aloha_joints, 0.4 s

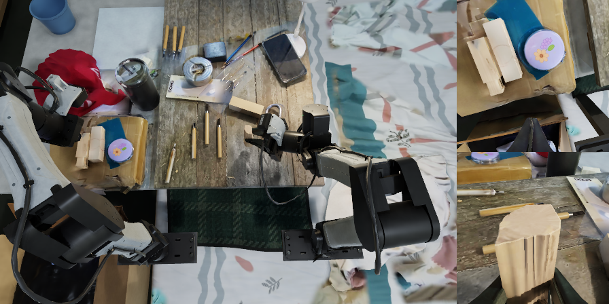R joints 7 90 26 23 -57 -40, 286 -41 83, 30 88 -36, 95 -30 7, 26. L joints 36 91 91 -85 7 51, 249 376 204, 15 -6 -99, -26 -96 1, 0. Camera -14 23 824, 33 0 -95, -2 -100 -1
[0.632, 1.594, 1.593, -1.480, 0.130, 0.894, 0.00, 0.127, 1.569, 0.452, 0.407, -0.989, -0.690, 0.26]

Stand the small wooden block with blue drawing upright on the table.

[0.632, 1.594, 1.593, -1.480, 0.130, 0.894, 0.00, 0.120, 1.674, 0.356, 0.669, -1.079, -0.568, 0.20]
